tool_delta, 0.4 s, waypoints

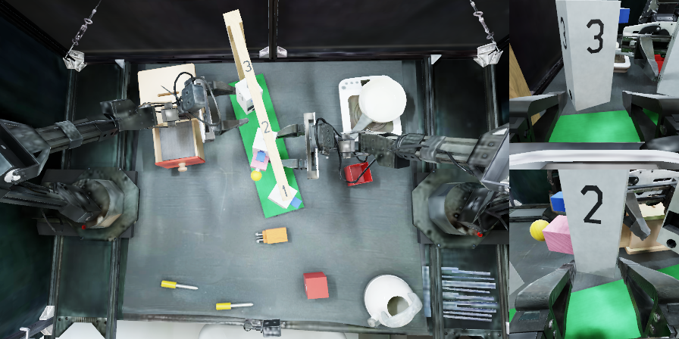R 3 717 130, -99 12 -4, -3 1 100, 47. L -70 712 237, 95 25 18, 18 1 -98, 64. Camera 851, -5 99 11, 100 5 0

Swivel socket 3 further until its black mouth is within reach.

R499506499527500497485 L503492505502501498472
